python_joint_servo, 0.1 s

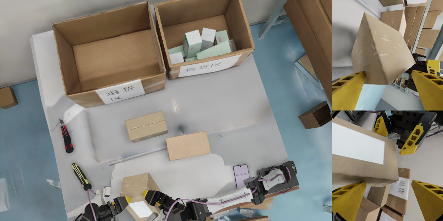R joints 92 138 134 -28 36 -66, 78 162 244, 57 70 -43, 31 29 90, 94. L joints -44 24 30 -39 33 -76, 78 278 210, 13 -88 -46, 16 -43 89, 94. Camera 175 63 1568, 18 -5 -98, -27 -96 0
right.servo_j([1.603, 2.401, 2.336, -0.494, 0.633, -1.155])
right.gripper.move(0.094)
left.servo_j([-0.768, 0.423, 0.527, -0.673, 0.575, -1.332])
left.gripper.move(0.094)

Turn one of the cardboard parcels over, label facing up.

right.servo_j([1.541, 2.438, 2.433, -0.483, 0.433, -1.029])
left.servo_j([-0.514, 0.658, 0.609, -0.748, 1.027, -1.042])
